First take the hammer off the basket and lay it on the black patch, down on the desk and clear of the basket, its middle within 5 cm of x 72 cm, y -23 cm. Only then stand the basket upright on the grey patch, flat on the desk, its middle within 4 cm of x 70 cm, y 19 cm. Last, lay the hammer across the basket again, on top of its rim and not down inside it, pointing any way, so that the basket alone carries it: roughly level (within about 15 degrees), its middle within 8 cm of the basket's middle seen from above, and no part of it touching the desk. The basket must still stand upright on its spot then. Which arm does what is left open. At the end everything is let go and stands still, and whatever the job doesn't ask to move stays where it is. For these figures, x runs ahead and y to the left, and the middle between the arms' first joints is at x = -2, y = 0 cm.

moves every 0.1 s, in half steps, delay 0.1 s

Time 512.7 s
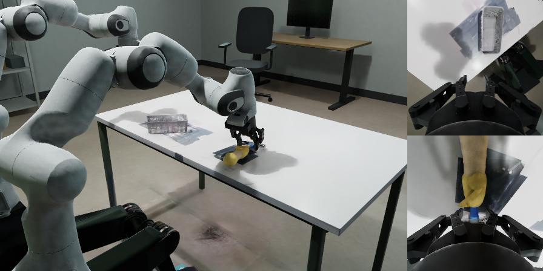C522 R541646568515596526414500550059e450546477 L415603645501599488509487401044e345526555

hold
hold
hold
R500502500500500500460
R500502500500500500460
R500502500500500500460
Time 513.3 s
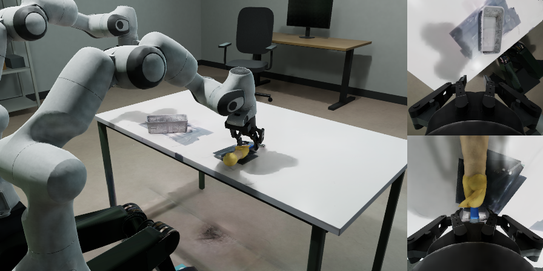C522 R541646568515596525414500550051e450546477 L414603645501599488509487401044e345526555

R501500501500500500460
R501500501500500500471
R501500501500500500477
R501500501500500500477
R501500501500500500477
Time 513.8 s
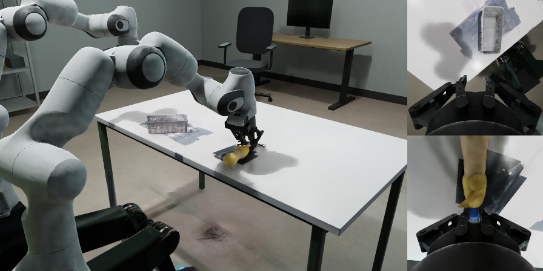C522 R541646568515596525414500550023e449546477 L414603645501599488509487401044e345526555

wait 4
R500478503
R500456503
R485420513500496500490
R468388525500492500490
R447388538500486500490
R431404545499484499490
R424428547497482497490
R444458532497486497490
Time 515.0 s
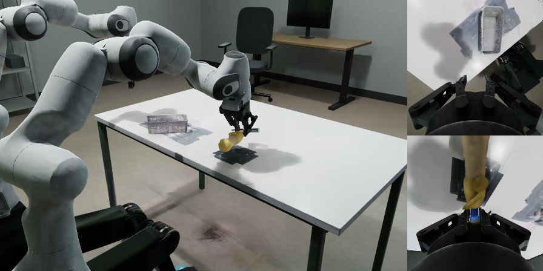C522 R533631574512595528411498545019e445540476 L414603645501599488509487401044e345526555

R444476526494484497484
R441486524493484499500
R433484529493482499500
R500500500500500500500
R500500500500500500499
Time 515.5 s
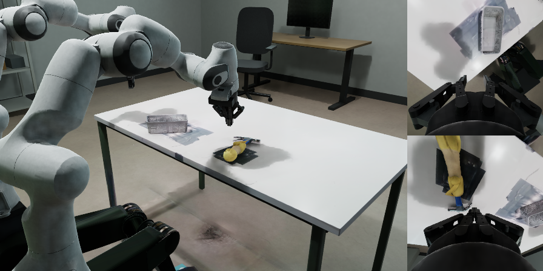C522 R522625583510595530407498537001e441538476 L414603645501599488509487401044e345526555

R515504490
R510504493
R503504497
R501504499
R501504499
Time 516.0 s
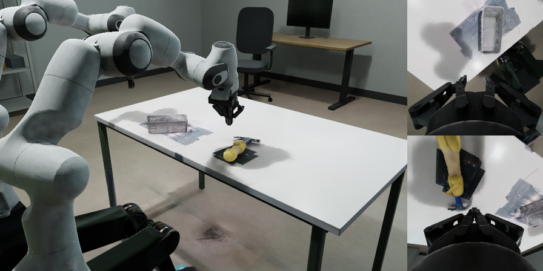C522 R523625582510595530407498538001e441538476 L414603645501599488509487401044e345526555

R520508486499502499540
R542510471496504499540
R566518458494506497540
R581526451493506496540
R567526462493504496533
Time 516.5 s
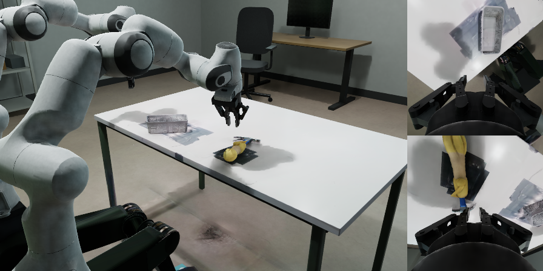C522 R527626579510595529408498540032e443538475 L414603645501599488509487401044e345526555

R552550484494500497521
R538566506494500497509
R527562518
R526564528
R527556529
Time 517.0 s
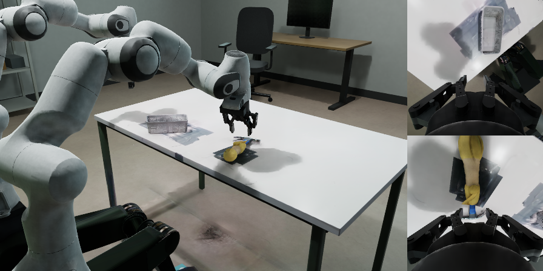C522 R534634574510596526409498541059e447542476 L414603645501599488509487401044e345526555

R526550528
R523534525
R522528524
R522524521
R520524519
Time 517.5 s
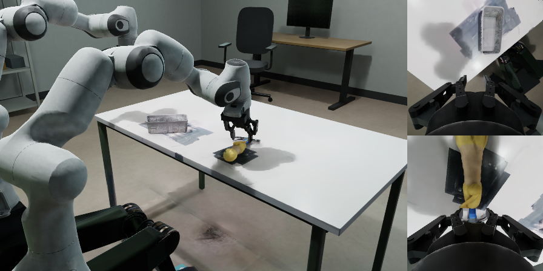C522 R535641576511596525409499541059e448547479 L415603645501599488509487401044e345526555

R520526519
R519522518
R519522518
R517522520
R517522520
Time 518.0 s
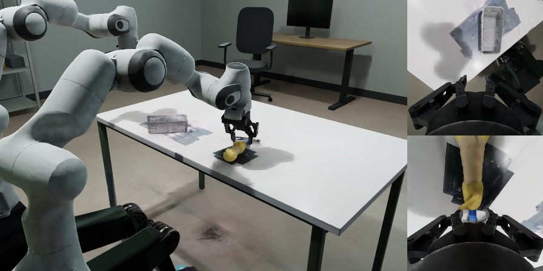C522 R535644577511596525409499541059e449549480 L415603645501599488509488401044e345526555

R519518518
R517514517
R516510515
R516508515
R514508514
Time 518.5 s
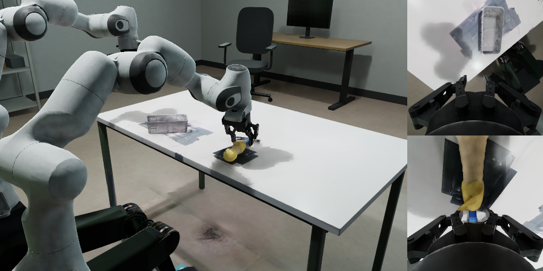C522 R536645577511596525409500541059e450551480 L415603645501599488509487401044e345526555

R514508514
R514508511
R511506508
R507504504
hold
